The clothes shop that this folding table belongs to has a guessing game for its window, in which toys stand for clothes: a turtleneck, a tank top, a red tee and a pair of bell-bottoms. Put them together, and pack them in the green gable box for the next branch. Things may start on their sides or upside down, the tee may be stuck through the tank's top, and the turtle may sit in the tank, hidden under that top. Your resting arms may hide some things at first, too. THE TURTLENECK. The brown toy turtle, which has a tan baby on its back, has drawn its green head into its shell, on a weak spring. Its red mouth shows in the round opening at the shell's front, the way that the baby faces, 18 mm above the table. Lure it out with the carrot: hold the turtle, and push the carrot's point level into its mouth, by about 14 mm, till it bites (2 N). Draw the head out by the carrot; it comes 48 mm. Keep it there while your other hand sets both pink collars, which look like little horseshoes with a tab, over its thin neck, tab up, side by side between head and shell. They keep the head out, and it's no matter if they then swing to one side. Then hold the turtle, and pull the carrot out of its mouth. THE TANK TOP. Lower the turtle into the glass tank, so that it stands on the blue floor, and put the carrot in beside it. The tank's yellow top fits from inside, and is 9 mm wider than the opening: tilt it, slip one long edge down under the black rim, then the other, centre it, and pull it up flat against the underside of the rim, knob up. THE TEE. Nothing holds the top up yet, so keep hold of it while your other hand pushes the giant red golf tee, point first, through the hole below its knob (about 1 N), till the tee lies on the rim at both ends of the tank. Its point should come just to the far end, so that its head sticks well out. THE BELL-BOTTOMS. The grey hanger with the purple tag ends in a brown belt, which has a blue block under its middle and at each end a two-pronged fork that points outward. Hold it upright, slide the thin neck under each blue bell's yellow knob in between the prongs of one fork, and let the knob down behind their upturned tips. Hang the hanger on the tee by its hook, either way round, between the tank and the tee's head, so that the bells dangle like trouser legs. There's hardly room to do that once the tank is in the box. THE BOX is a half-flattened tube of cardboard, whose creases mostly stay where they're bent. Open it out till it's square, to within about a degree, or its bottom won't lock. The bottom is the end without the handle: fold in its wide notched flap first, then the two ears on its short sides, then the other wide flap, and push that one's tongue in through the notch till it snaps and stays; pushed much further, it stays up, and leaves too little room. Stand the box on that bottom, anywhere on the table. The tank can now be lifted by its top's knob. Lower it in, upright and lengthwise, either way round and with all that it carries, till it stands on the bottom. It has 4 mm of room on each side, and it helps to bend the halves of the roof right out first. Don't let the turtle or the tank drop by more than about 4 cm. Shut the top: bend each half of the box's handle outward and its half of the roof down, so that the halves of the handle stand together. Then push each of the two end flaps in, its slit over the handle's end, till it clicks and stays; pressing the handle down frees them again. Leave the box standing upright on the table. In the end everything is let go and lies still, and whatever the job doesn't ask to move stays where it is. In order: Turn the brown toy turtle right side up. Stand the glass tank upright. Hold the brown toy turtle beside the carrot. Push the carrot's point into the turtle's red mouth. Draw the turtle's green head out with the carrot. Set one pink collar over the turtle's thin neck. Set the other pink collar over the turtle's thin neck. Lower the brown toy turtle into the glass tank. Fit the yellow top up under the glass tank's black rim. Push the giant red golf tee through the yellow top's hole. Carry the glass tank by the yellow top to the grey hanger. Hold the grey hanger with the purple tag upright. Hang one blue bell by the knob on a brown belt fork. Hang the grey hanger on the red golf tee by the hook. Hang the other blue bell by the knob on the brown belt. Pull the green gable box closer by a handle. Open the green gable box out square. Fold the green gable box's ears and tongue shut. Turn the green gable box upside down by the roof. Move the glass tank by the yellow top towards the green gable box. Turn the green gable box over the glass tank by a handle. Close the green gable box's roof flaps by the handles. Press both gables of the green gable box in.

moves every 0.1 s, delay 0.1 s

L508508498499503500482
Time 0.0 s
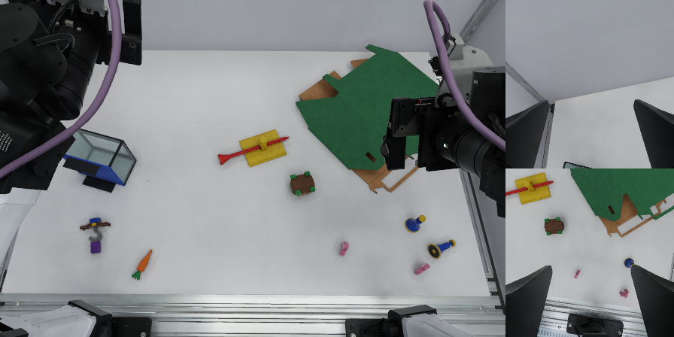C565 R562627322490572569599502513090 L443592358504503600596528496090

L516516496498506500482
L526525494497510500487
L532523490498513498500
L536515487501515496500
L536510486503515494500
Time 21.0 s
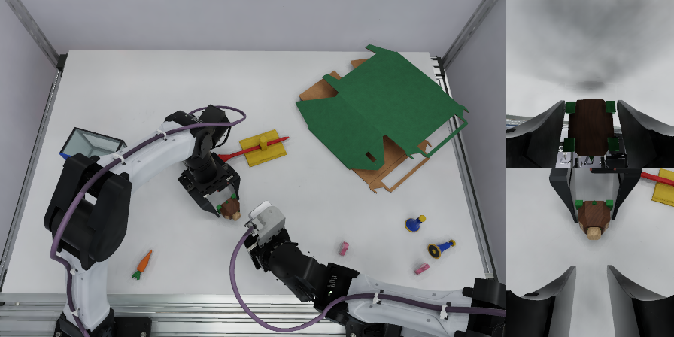C565 R497690301442541570576499564036 L483706322518597484578496563052

L496490489493499499490
L495490489493499499490
L495491489494499500490
L495492490495499500490
L496492491496500501490
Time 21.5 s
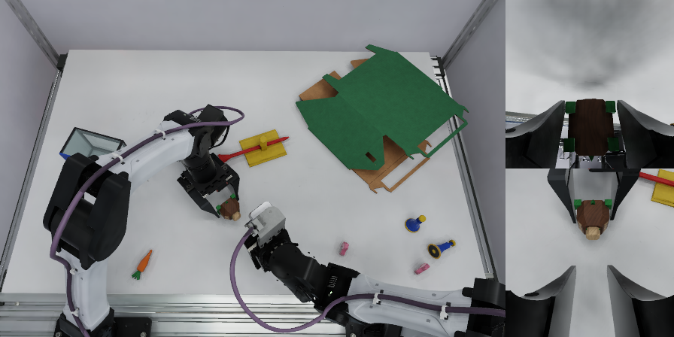C565 R497690301442541570577498564036 L483706322519596482577497564052

L496493491496500501490
L496493492496500501490
L496493492496500501490
L496493492496500501490
L496493492496500501490
L496493492496500501490
L497493493497500501490
L498494496
L499494499
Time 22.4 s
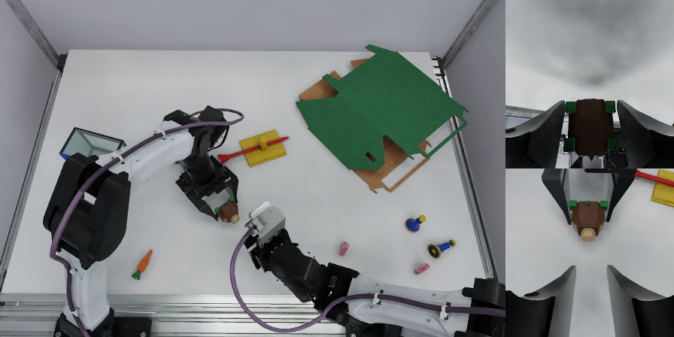C565 R497690301442541570577498564036 L481705319518596478577501564052

L500495501
L501495502
L501495502
L501495502
L501495502
L501495502
L501495502
L501495502
L501495502
L501502503
L502507503502499498490
L502509503503499498490
L502512503503500498490
L500515501
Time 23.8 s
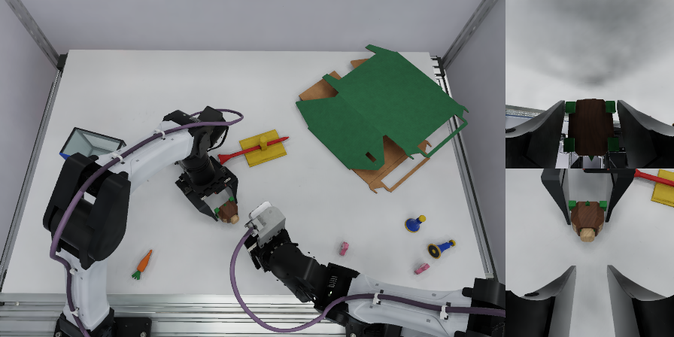C565 R497690301442541570577498564036 L482706320519596478577500564052

L500515501
L500515500
L500516499
L500518499
L499518498
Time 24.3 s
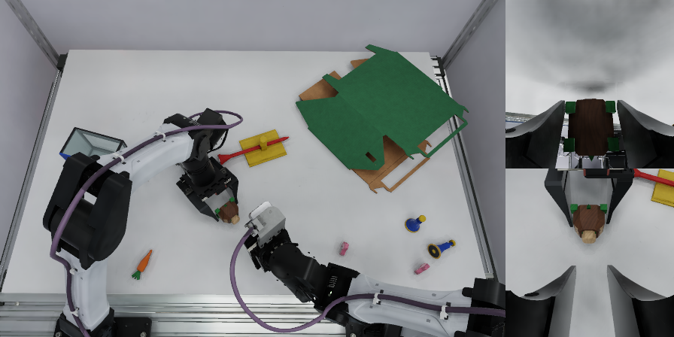C565 R497690301442541570577498564036 L482708320520596481577497564052

L499517498
L499516498
L499515497
L498514497
L498514497
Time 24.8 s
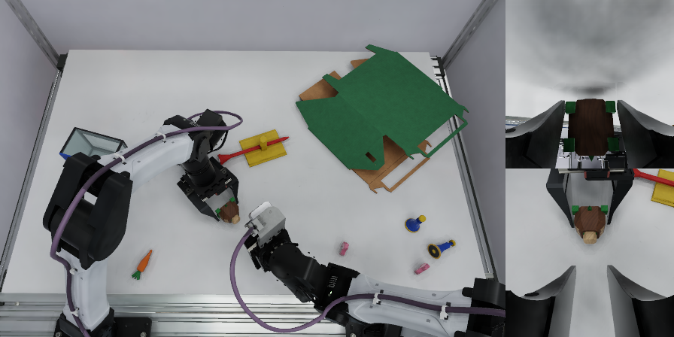C565 R497690301442541570577498564036 L482709321520596481577496564052

L498514496
L498514496
L498514496
L498514496
L498514496
L498513497
L499510498
L500505500
